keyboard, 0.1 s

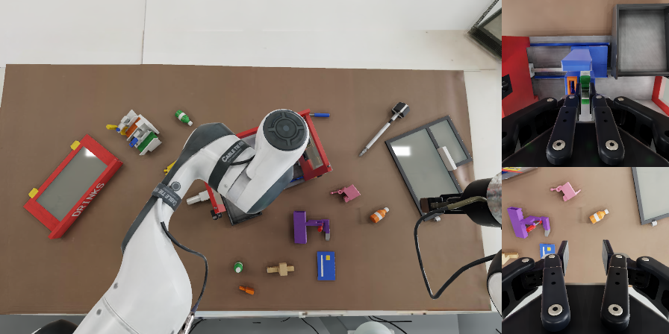R 380 550 7, 0 100 -1, 100 0 7, 40. L 64 745 106, 1 100 -3, -94 0 -33, 12. Camera 890, 2 99 14, 100 -2 0

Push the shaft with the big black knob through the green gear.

R> x1 L> x12
